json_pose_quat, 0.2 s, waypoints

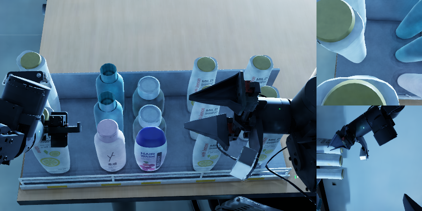R 329 -85 324, 3 100 1, -1 0 100, 85. L 363 189 208, 57 1 -82, 3 -100 1, 49. Camera 5 1 872, 52 -4 -85, -1 -100 4
{"right": {"position": [0.329, -0.085, 0.324], "rotation": [0.016, 0.008, 0.705, 0.709], "gripper": 0.085}, "left": {"position": [0.363, 0.189, 0.208], "rotation": [0.002, -0.954, -0.014, -0.298], "gripper": 0.049}}

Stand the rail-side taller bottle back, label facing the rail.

{"left": {"position": [0.368, 0.190, 0.204], "rotation": [0.004, -0.947, -0.022, -0.322], "gripper": 0.008}}
